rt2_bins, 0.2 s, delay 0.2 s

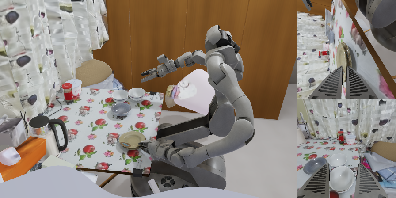R 431 -256 172, 90 13 -42, 12 -99 -5, 83. L 366 273 39, 70 -59 -39, -30 25 -92, 11. Camera 147 1563 1251, 11 -82 -56, -99 -13 0

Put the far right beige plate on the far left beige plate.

0 140 129 123 129 130 133 127 124 130 128 131 131 128 232
